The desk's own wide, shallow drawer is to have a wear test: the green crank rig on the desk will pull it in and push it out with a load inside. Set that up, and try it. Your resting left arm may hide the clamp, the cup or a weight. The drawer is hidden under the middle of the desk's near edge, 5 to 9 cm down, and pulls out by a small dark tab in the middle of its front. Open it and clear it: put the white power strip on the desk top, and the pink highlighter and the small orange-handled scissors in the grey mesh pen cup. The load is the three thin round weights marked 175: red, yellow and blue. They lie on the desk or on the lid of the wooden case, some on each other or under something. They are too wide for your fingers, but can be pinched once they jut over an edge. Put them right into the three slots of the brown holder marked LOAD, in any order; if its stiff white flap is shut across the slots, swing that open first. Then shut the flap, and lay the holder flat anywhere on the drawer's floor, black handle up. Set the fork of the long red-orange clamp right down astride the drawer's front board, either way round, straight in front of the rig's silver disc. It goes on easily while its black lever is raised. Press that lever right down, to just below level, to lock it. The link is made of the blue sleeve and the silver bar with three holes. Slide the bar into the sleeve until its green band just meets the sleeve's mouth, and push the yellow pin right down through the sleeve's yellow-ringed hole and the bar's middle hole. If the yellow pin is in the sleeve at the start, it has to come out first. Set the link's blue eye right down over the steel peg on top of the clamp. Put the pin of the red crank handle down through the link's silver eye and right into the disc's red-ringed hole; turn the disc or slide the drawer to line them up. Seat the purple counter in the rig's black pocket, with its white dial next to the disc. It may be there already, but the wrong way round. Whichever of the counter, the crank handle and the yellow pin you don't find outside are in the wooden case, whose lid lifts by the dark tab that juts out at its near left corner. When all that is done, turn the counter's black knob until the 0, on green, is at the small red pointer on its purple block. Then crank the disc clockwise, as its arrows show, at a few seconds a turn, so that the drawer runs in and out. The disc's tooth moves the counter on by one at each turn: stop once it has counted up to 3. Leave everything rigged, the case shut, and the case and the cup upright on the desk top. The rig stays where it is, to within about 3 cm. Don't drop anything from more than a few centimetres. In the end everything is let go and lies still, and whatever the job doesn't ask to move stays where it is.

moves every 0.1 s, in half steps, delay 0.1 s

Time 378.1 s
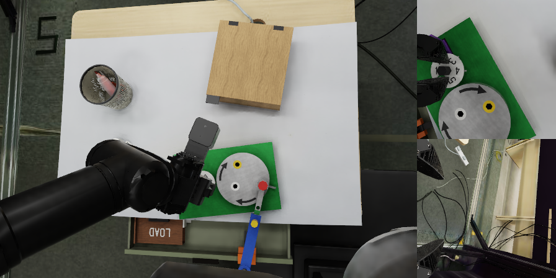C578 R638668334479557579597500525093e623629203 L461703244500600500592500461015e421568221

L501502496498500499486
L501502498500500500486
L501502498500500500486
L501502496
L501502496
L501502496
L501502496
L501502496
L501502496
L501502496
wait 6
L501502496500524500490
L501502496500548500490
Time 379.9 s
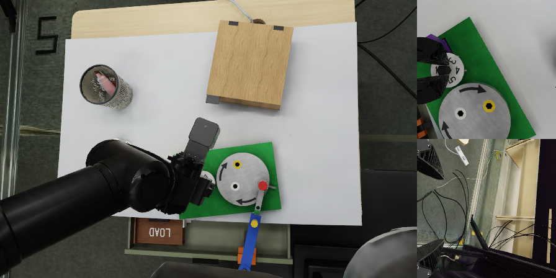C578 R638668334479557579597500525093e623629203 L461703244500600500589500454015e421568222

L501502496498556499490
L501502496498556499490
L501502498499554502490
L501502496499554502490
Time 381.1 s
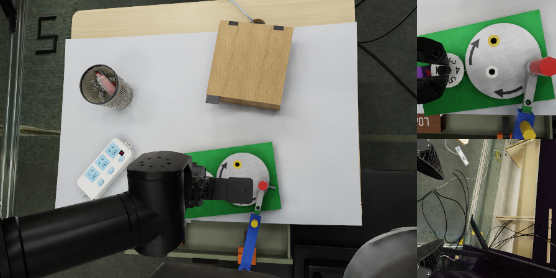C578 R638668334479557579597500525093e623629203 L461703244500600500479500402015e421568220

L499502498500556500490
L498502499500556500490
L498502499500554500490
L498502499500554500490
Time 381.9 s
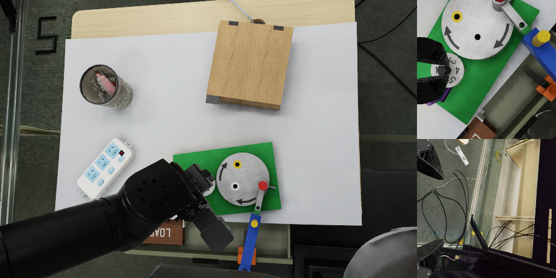C578 R638668334479557579597500525093e623629203 L461703243500600500420500440015e420565218

L499502502500500500516
L499502502500500500516
L499500502500500500513
L502500501500500500505
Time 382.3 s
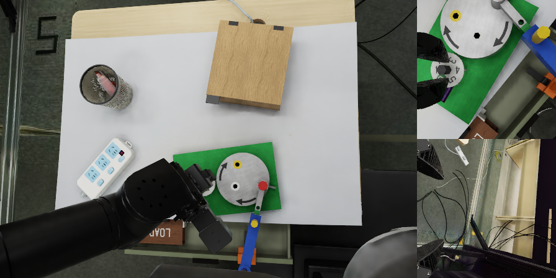C578 R638668334479557579597500525093e623629203 L460703243500600500420500440028e420565218

hold
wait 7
L502454501
L504408501
L508418502501488498500
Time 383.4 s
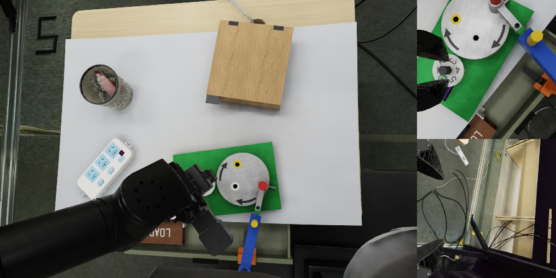C578 R638668334479557579597500525093e623629203 L461694243500600499420499440029e420561216

L516450502499474498500
L519474497495468496500
L519482497495466495500
L520486495495464495500
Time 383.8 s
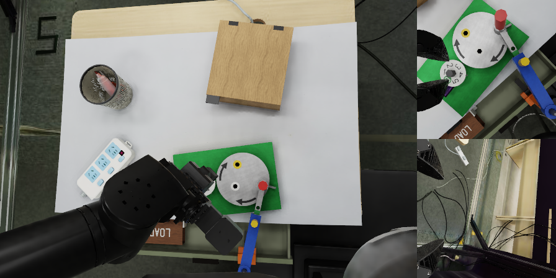C578 R638668334479557579597500525093e623629203 L465687242503600497436500424029e419555213

L522488496495464495500
L524490494495464495500
L526490495497464495500
L528490496497464495500
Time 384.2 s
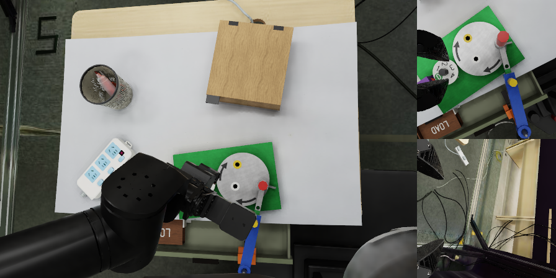C578 R638668334479557579597500525093e623629203 L469685241507600495459499409029e419555213

L528490496496464493500
L528490497496466493500
L525490499495466495500
L528490497495464495500
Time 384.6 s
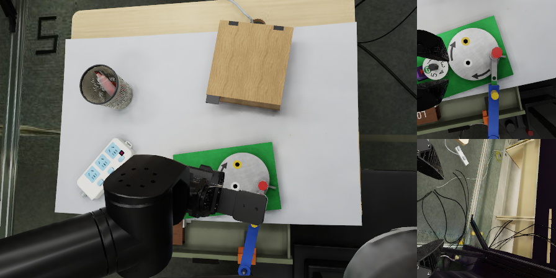C578 R638668334479557579597500525093e623629203 L475684239513599494485496401029e419556213

L527490499497464495500
L527490499497464495500
L527490499495464495500
L527492501495466495505
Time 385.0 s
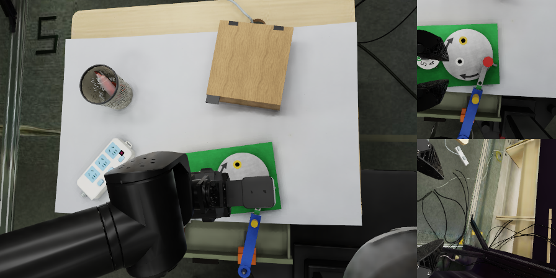C578 R638668334479557579597500525093e623629203 L480682238519598494513491401029e419557214

L526492505497466495505
L523494507497464495500
L523496508497464495500
L526502511500468508500
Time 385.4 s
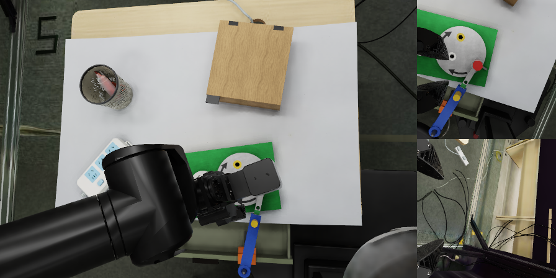C578 R638668334479557579597500525093e623629203 L486680238524597496538487408033e420560217

L531506515499470518500
L540506522501476519500
L530508527501480517500
L524508519501484513500
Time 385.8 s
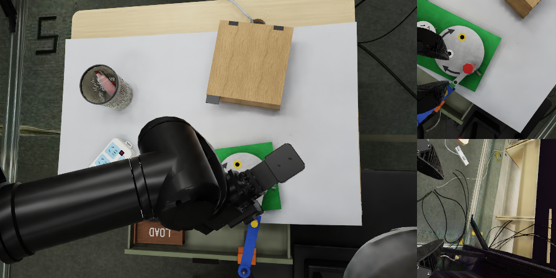C578 R638668334479557579597500525093e623629203 L492681239511599499557493418033e422569228

L512506516502492507500
L509506511501492504500
L510504509498490506500
L510504509500490506500
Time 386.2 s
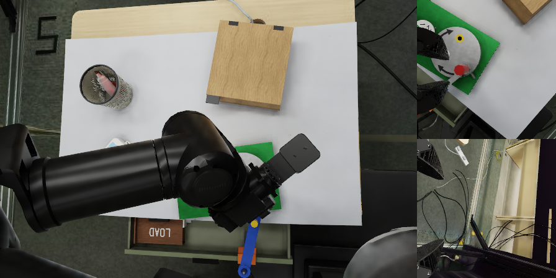C578 R638668334479557579597500525093e623629203 L494682241506600499563495422033e425575235

L509504511500492506500
L509506505498492506500
L510506509500492506500
L509506507500492506500
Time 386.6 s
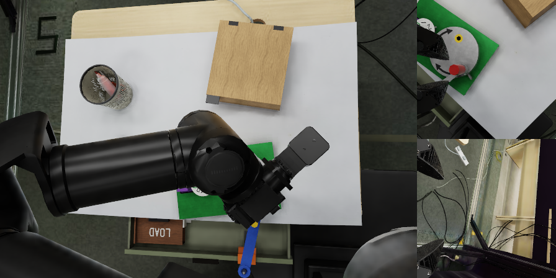C578 R638668334479557579597500525093e623629203 L497683243501600499568499427033e428578239

L506504502499494504500
hold
hold
hold
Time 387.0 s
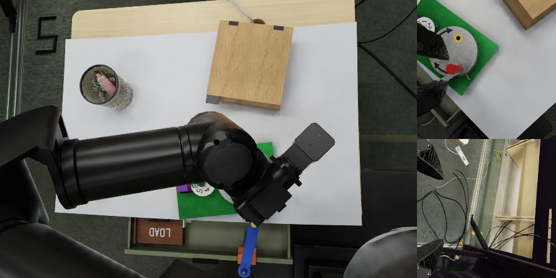C578 R638668334479557579597500525093e623629203 L497683243500600499569499428033e429580240

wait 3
L498518501
L496532501502500499500
L497532497
L498518493
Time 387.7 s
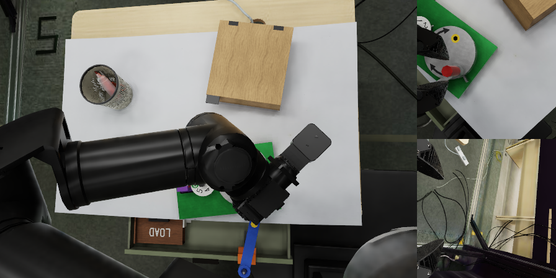C578 R638668334479557579597500525093e623629203 L497688244500600500569500428033e429581240

L499516498
L500518500
L500516500
L500508500
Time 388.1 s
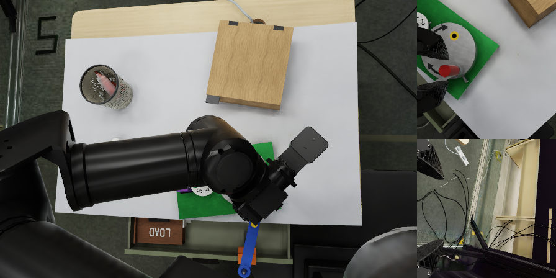C578 R638668334479557579597500525093e623629203 L497691243500600500569500428033e430583240

L500508500
L500510500
L501512498
L500512500
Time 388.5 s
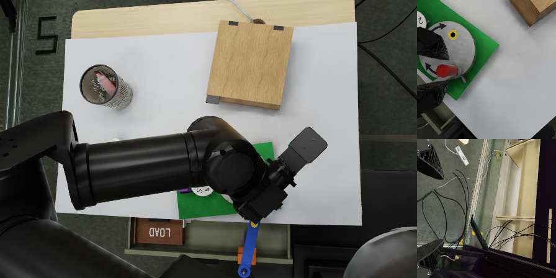C578 R638668334479557579597500525093e623629203 L497693243500600500569500428033e430583240

L500510500
L500506500500500500474
L500502500500500500474
L500500500500500500481
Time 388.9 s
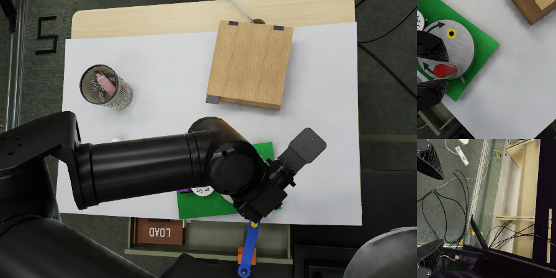C578 R638668334479557579597500525093e623629203 L497694243500600500569500428021e431584240

L500500500500500500487
L500500500500500500487
L500500500500500500487
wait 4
L492500483
L484500468
L473500457
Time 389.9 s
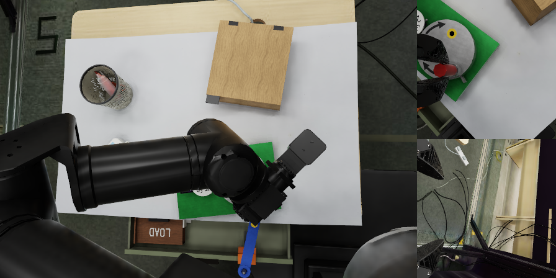C578 R638668334479557579597500525093e623629203 L496694242501600501569501428021e430583238

L464500457
L455500462
L450500469
L449500483
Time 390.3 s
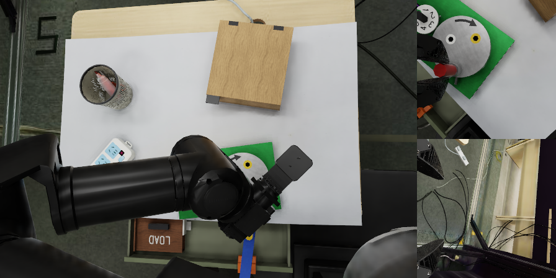C578 R638668334479557579597500525093e623629203 L489694235501600500569499428021e426579233

L448500494
L446500506
L447500512
L452500524
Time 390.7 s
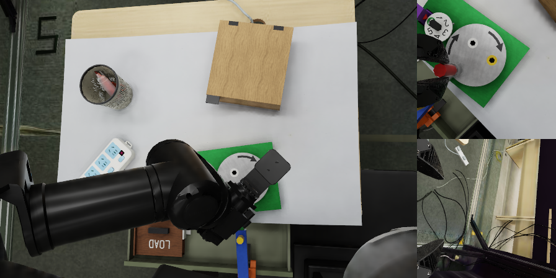C578 R638668334479557579597500525093e623629203 L481694235501600499569499428021e423573228

L456500531
L461500541
L465500550
L474500557
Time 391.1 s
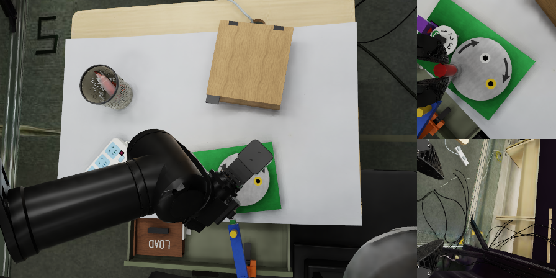C578 R638668334479557579597500525093e623629203 L475694239502600497569497428021e422570226

L480500565505500504490
L491500570508500502490
L503500571508500502490
L516500569506500500490
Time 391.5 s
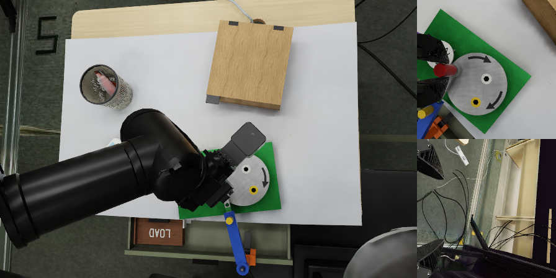C578 R638668334479557579597500525093e623629203 L472694246499600496569498428021e423571230

L529500568507500498490
L538500556507500498490
L542500541
L545500525
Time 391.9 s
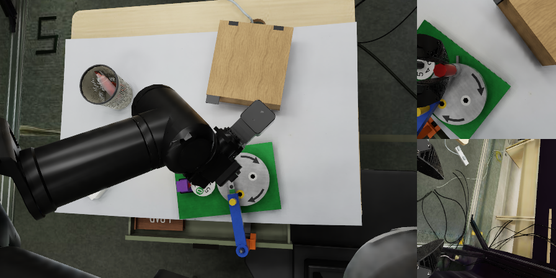C578 R638668334479557579597500525093e623629203 L478694257499600500569500428021e426575236

L547500517
L548500507
L548500499
L547500488
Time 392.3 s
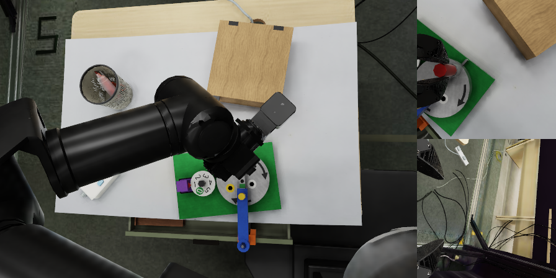C578 R638668334479557579597500525093e623629203 L487694259499600500569501428021e429579241

L545500481
L539500473
L535500466
L527500458
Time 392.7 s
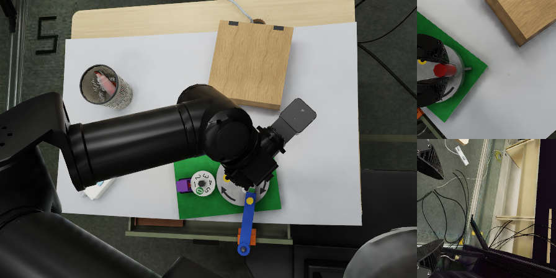C578 R638668334479557579597500525093e623629203 L494694255499600501570502428021e431583243

L524500451
L513500446
L507500438494502498490
L495500436
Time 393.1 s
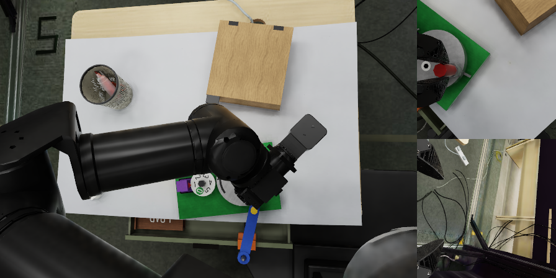C578 R638668334479557579597500525093e623629203 L497694246500600502569501428021e431584241

L486500440
L474500445
L464502450
L456502458
